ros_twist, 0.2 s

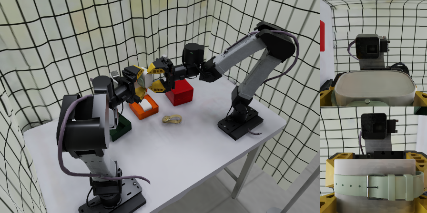R 211 6 247, 26 97 -1, -1 -1 -100, 60. L 231 30 243, 21 -98 5, 1 5 100, 75. Camera -374 388 750, 59 -43 -68, -59 -81 0

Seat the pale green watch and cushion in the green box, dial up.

right_twist: {linear: {x: 0.000, y: 0.000, z: 0.002}, angular: {x: 0.00, y: 0.00, z: 0.00}}
right_gripper: {position: 0.050}
left_twist: {linear: {x: -0.002, y: 0.002, z: 0.000}, angular: {x: 0.01, y: 0.02, z: 0.00}}
left_gripper: {position: 0.068}
